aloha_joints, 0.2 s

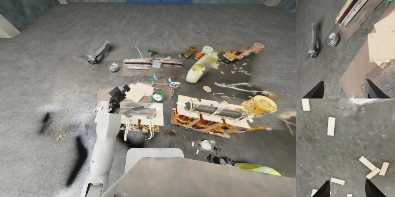R joints 40 -20 -17 82 -29 -47 5, 101 -511 166, 7 -1 -100, -35 -94 -2, 40. L joints -9 12 0 -118 -52 33 35, 570 277 599, 89 6 -46, -34 -60 -72, 47. Torso joints -607. Base. Camera 161 59 1157, 51 0 -86, 0 -100 0
[-0.163, 0.213, 0.005, -2.058, -0.905, 0.567, 0.610, 0.53, 0.696, -0.350, -0.291, 1.438, -0.514, -0.817, 0.084, 0.45, -0.607, 0.000, 0.000, 0.000]

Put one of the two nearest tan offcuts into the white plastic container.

[-0.163, 0.213, 0.005, -2.058, -0.904, 0.567, 0.610, 0.53, 0.696, -0.350, -0.291, 1.438, -0.514, -0.817, 0.084, 0.44, -0.607, 0.009, -0.003, 0.006]
